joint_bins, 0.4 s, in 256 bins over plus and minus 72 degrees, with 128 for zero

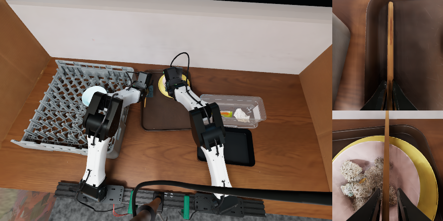R joints 26 142 111 -20 20 19, 582 -38 59, 68 -6 -73, -4 -100 4, 20. L joints -16 134 89 -9 -11 -16, 555 133 20, 62 3 -78, 6 -100 0, 6. Camera 4 -24 849, 46 3 -89, 8 -100 1

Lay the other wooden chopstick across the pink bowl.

129 100 106 127 129 128 100 128 126 130 126 128 128 0
